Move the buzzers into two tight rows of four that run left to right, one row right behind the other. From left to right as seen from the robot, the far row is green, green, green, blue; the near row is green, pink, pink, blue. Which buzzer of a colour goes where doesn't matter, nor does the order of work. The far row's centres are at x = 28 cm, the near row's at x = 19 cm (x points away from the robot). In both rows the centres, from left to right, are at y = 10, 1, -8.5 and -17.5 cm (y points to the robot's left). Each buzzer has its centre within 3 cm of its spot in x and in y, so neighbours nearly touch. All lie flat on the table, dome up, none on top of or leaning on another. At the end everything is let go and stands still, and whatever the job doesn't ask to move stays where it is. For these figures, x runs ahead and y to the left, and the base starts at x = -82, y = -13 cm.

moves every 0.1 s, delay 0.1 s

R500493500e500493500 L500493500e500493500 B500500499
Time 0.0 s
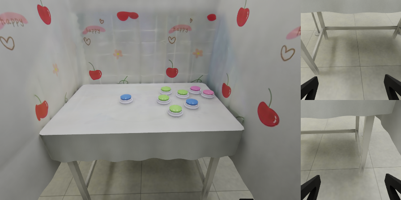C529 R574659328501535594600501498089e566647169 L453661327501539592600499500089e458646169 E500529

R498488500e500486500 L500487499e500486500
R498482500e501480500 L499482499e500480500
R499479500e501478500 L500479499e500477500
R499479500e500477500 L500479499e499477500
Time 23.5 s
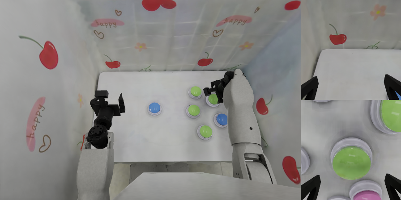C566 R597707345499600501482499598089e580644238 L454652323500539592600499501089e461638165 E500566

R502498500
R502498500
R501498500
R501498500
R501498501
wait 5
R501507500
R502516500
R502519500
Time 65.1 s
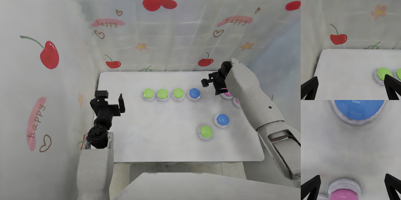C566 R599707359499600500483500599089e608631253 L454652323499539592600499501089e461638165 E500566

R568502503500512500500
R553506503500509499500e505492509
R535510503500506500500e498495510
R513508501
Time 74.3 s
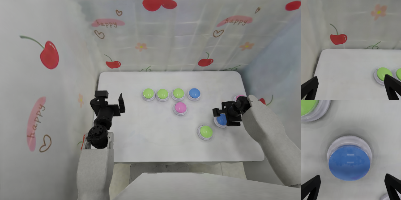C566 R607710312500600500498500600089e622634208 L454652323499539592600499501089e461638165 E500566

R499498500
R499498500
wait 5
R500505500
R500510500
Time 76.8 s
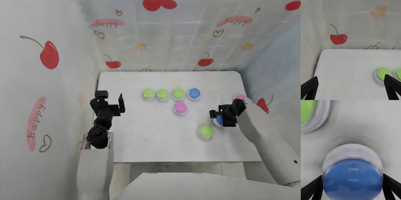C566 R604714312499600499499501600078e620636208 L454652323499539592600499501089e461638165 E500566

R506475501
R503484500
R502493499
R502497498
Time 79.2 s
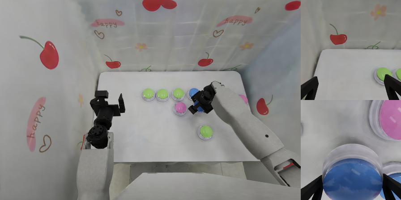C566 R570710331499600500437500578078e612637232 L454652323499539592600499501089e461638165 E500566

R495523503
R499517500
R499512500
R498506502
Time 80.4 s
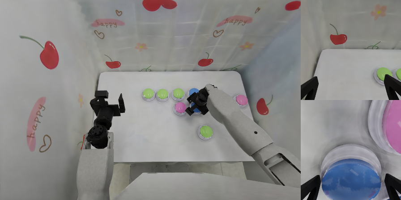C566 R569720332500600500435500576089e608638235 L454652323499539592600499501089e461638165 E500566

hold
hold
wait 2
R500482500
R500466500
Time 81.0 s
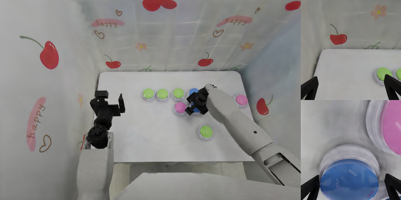C566 R569720332499600500435500576089e608638235 L454652323499539592600499501089e461638165 E500566

R519461504501506501500
R544465509501512500500
R566482509500517498500
R569496506500518498500
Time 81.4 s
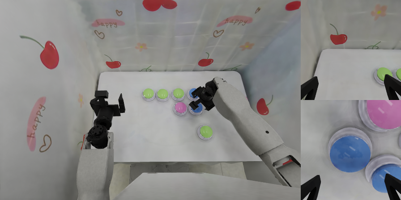C566 R576706335498600500443498582089e613636234 L454652323499539592600499501089e461638165 E500566

R565502504499518499500
R564503504499518499500
R564501506499518499500
R565499508500519499500
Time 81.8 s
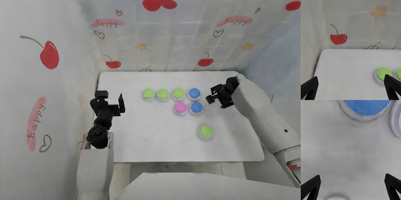C566 R601707338499600500466500594089e619633233 L454652323499539592600499501089e461638165 E500566

R567499509500519499500
R565498510500518500500
R561500510500518500500
R560501510500517499500
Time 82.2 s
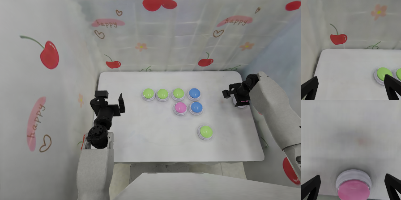C566 R626708341499600499491501600089e623630236 L454652323499539592600499501089e461638165 E500566

R544506507500512499500
R528510505501508500500e494498512
R512506503500504500500e494501507
R501502501
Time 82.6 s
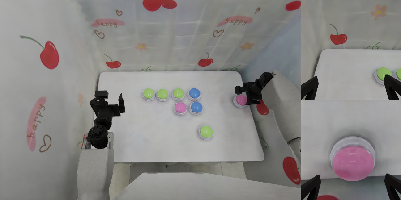C566 R644710343500600500507500600089e624628240 L454652323499539592600499501089e461638165 E500566

R496500501
R499498501
R501497501
R501497501
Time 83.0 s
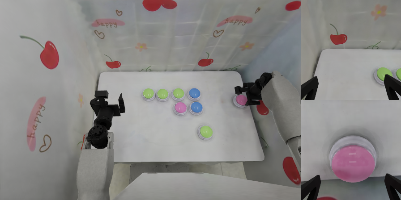C566 R643711344500600500508500600089e623629241 L454652323499539592600499501089e461638165 E500566

R500498501
R500498500
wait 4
R501505500
R501511501
R501514502
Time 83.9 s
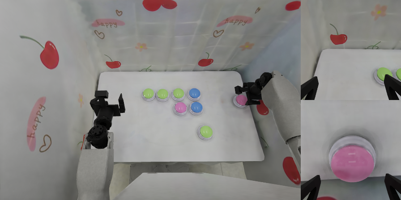C566 R644712344500600500508500600089e622629242 L454652323499539592600499501089e461638165 E500566

R498515502
R497514503
R499512502
R499509501
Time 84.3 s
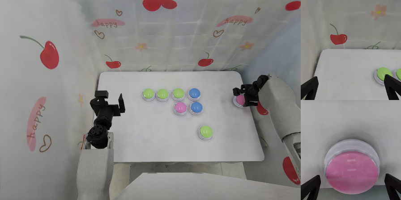C566 R644718344500600499508501600089e620629244 L454652323499539592600499501089e461638165 E500566

R499507501
R499505501
R499503501
R499501501501500500470
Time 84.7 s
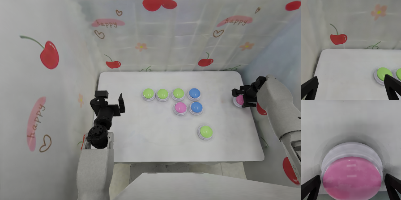C566 R644721344499600499508501600089e619629245 L454652323499539592600499501089e461638165 E500566

R499500501501500500470
R499497500500500500481
R499494500500500500481
R499483500500500500481
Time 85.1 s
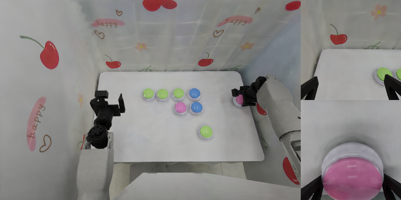C566 R643720344499600500508500600079e619629245 L454652323499539592600499501089e461638165 E500566

R500473500
R502468502
R507467501
R506474501
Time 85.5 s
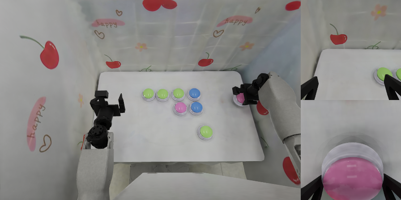C566 R641712344498600499507501600079e621629242 L454652323499539592600499501089e461638165 E500566

R503483501
R501493499
R501498498
R502499499
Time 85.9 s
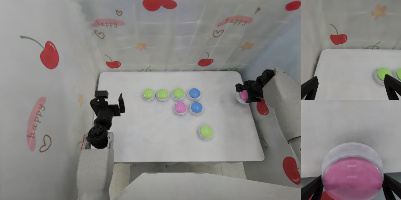C566 R642706344499600500507501600079e624628241 L454652323499539592600499501089e461638165 E500566

R502498501
R502498501
R502498500
R502498500
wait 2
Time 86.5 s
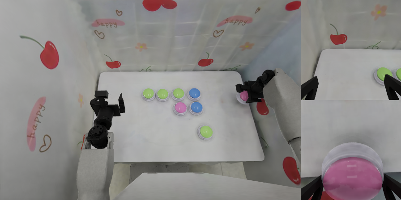C566 R642706344499600499507501600079e624628240 L454652323499539592600499501089e461638165 E500566

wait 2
R482499498500496500490
R464499497500493500490
R443499495500489500490
R432502492500486500490
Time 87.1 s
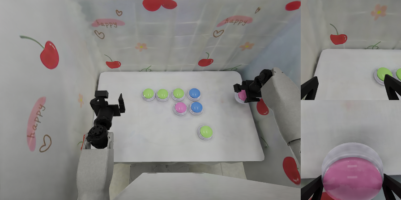C566 R636704344500600500502500600079e623629239 L454652323499539592600499501089e461638165 E500566

R424503491500485501490
R425502491500486501490
R429500493500486501490
R429498494500486501490
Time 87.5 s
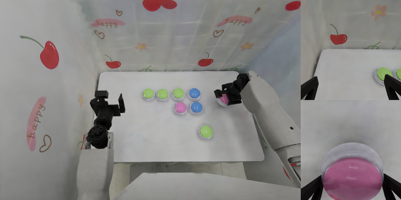C566 R608706340500600500482500598079e617634234 L454652323499539592600499501089e461638165 E500566

R429497495500486500490
R427497496501486501490
R426497497501486501490
R427496496501486501490
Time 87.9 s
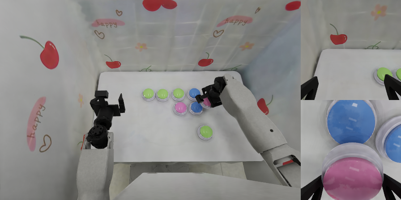C566 R585706338500600499467501594079e611637234 L454652323499539592600499501089e461638165 E500566

R428496496501486501490
R427495497500486501490
R428495497500486501490
R426495498501486501490
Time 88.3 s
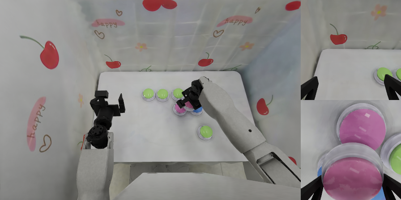C566 R554707334500600499447501585079e599640237 L454652323499539592600499501089e461638165 E500566

R427498497501486501490
R428502495500486501490
R442513497500489501490
R457522499500492501490
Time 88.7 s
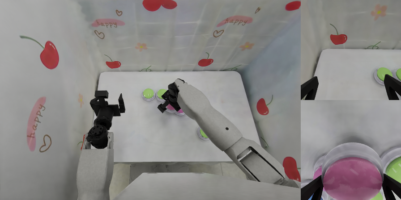C566 R527708332500600499432500574079e587642242 L454652323499539592600499501089e461638165 E500566

R478524500500496500490
R494523500
R501516501
R500510501
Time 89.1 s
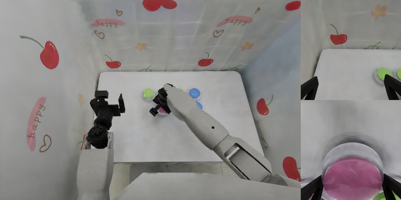C566 R519718331499600499429500570079e579642244 L454652323499539592600499501089e461638165 E500566

R497505501
R497502502
R497500501501499500514
R496499500501499500512
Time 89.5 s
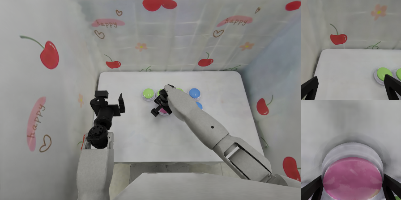C566 R520721332500600499429500571079e579642244 L454652323499539592600499501089e461638165 E500566

R497499499500499500510
R497499499
R497499499
R497499499
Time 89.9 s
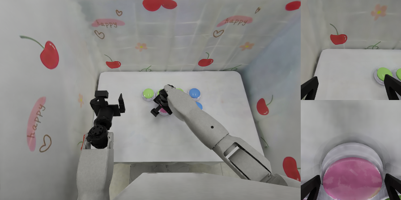C566 R520721332500600500429500570089e579642245 L454652323499539592600499501089e461638165 E500566

R498499500
hold
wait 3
R501480500
R501461499
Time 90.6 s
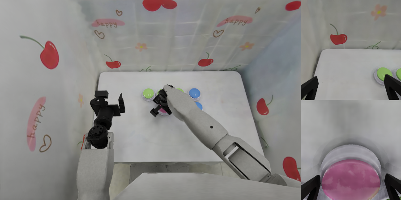C566 R519720332500600499428501570089e579642244 L454652323499539592600499501089e461638165 E500566

R519459488501506501500
R542468477501511501500
R565491462499514499500
R570507453498514498500
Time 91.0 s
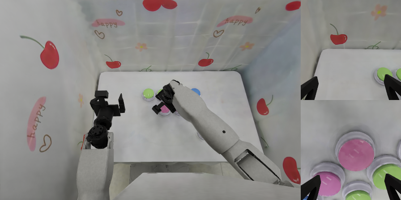C566 R526704328497600502435497576089e587643238 L454652323499539592600499501089e461638165 E500566

R565508452498514499500
R561503455498514500500
R562501459499514499500
R563501459500514499500
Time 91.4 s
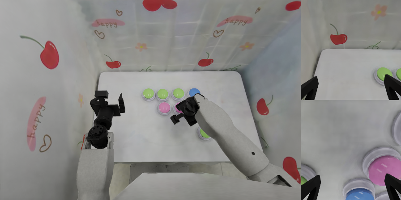C566 R551706311498600500451500587089e605642218 L454652323499539592600499501089e461638165 E500566

R561504458499514499500
R559507456498514499500e539478454
R544512465499510499500e528482466
R531515475499506499500
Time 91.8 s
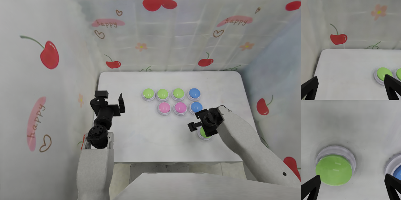C566 R573707298499600500469500595089e618636202 L454652323499539592600499501089e461638165 E500566

R514509489499503500500
R503502496
R501498501
R501498501
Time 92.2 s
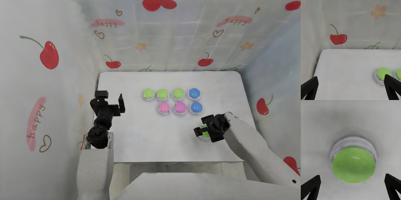C566 R579711293500600499472501596089e622634197 L454652323499539592600499501089e461638165 E500566

R501498501
R501498500
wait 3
R501505501
R501511501
R501515501
R499514501
R498513501
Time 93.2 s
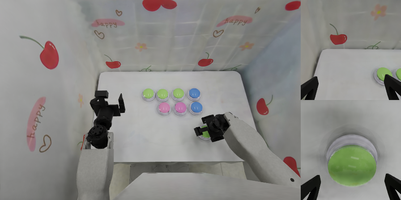C566 R580714294500600499473500596089e621634198 L454652323499539592600499501089e461638165 E500566

R498513500
R499511500
R498508500
R498505500
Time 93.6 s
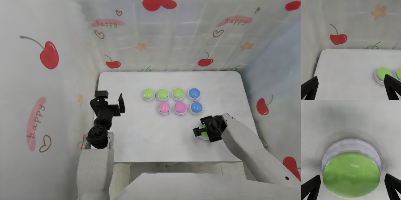C566 R580719294499600499474501596089e619635198 L454652323499539592600499501089e461638165 E500566

R498503500
R499502499500500500470
R499501499501499500470
R499497499500499500481
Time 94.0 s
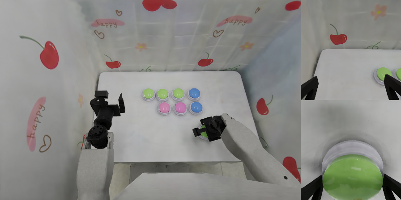C566 R580720295499600499474500596079e619635198 L454652323499539592600499501089e461638165 E500566

R499494500500499500481
R500483500500500500481
R499473500
R500469500
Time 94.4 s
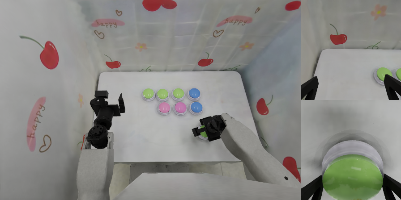C566 R578717294498600499473500596079e619635198 L454652323499539592600499501089e461638165 E500566

R503468501
R502476500
R501485499
R501494498
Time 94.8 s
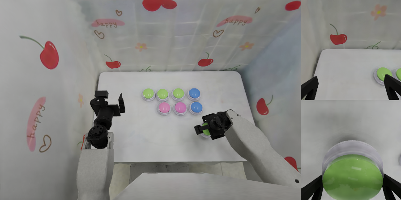C566 R578706295498600500473499596079e623633198 L454652323499539592600499501089e461638165 E500566

R501498498
hold
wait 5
R486499506500497499490
R471499513500494499490
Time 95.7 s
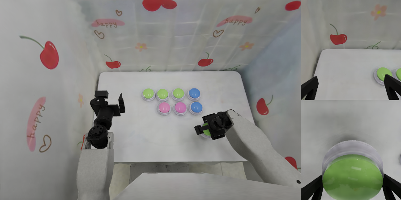C566 R579706294499600499472500596079e622634199 L454652323499539592600499501089e461638165 E500566

R452498525501492501490
R439496532502491502490
R436495534502490501490
R436495534501489501490
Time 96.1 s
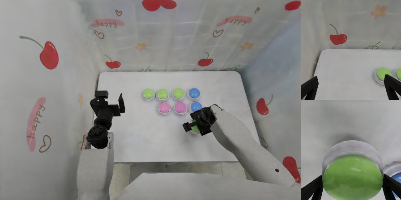C566 R561706301501600499462501592079e614638209 L454652323499539592600499501089e461638165 E500566

R437496534501489501490
R437496534501490501490
R436495532501490501490
R435495532501489501490e458502544
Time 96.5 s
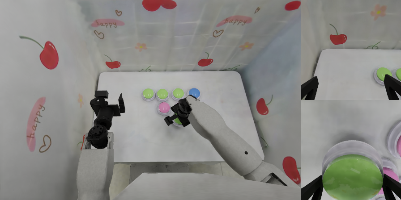C566 R538706313500600499449501586079e598643224 L454652323499539592600499501089e461638165 E500566

R435495532501489501490e457498545
R437494534501490501490
R437497533501490501490
R435501532501489501490
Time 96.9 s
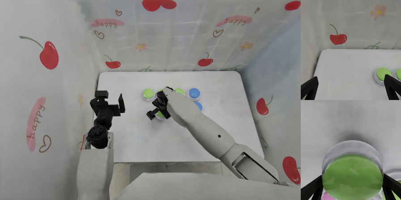C566 R514707323500600499437501578079e582643240 L454652323499539592600499501089e461638165 E500566

R447511524500491501490
R460520517500494501490
R480523508500497500490
R495525501
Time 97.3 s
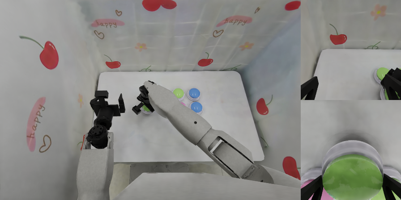C566 R494712332498600500429498571079e565640250 L454652323499539592600499501089e461638165 E500566

R501519498
R499513499
R498506499
R496503500
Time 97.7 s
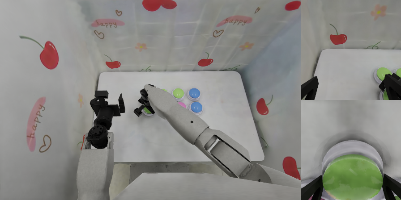C566 R497720332500600499429501571079e563640251 L454652323499539592600499501089e461638165 E500566

R496501500500499501514
R497500500501499500512
R497500500501499500510
R497500499e502498503
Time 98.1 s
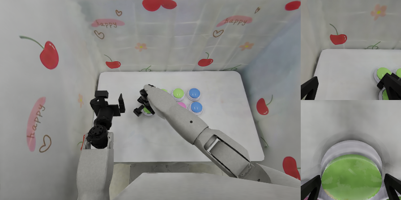C566 R496720332500600499429500570088e563640251 L454652323499539592600499501089e461638165 E500566

R498500499
hold
hold
hold
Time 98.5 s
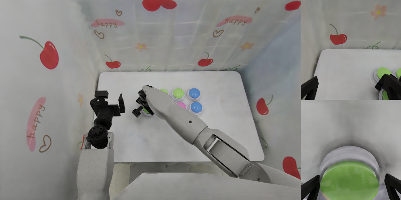C566 R494720331499600499428500569089e563640252 L454652323499539592600499501089e461638165 E500566

R500482500
R500464500
R510456486
R522459471
R535480451
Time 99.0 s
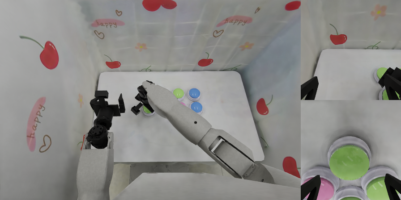C566 R495705330498600501428498569089e569641249 L454652323499539592600499501089e461638165 E500566

R542498441
R543503437
R541500439
R539498444
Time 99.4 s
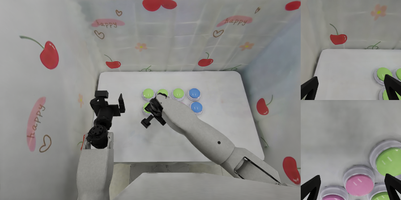C566 R510702309498600500428499570089e587644234 L454652323499539592600499501089e461638165 E500566

R537498446e550491463
R530499457e542490474
R524499468
R513499484
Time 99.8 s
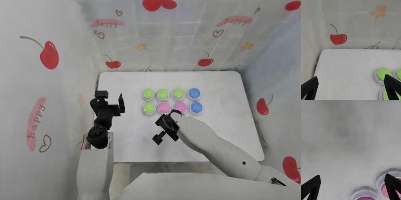C566 R523701291500600500428500570089e604642221 L454652323499539592600499501089e461638165 E500566

R502498492
R498498498
R499498499
hold
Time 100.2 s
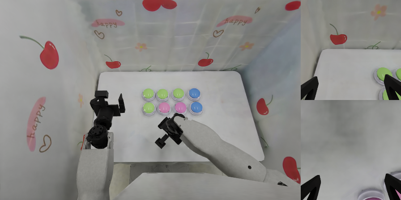C566 R525701289500600500428500570089e607641218 L454652323499539592600499501089e461638165 E500566

hold
hold
hold
hold
